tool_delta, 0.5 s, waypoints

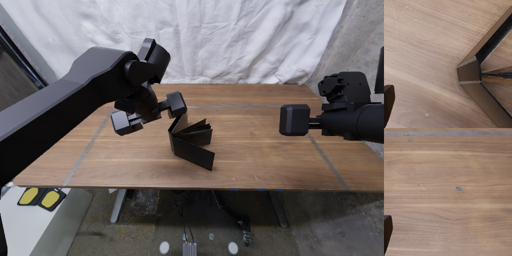R 270 248 265, -1 64 77, 100 1 1, 86. L -115 312 324, -6 88 48, 93 -13 34, 86. Camera 542, -1 73 69, 100 1 0

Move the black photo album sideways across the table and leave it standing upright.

L429584548527494480500
